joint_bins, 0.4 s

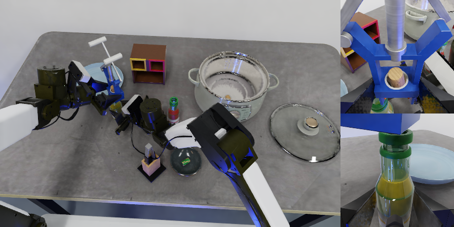R joints 44 138 80 47 -13 -2, 419 170 56, 49 84 -21, 86 -50 0, 42. L joints -5 86 50 4 39 23, 396 156 166, 58 -69 -43, -77 -64 0, 46. Camera -78 -30 726, 58 2 -81, 5 -100 1

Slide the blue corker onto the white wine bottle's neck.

128 128 128 128 128 128 95 126 152 150 131 126 127 0
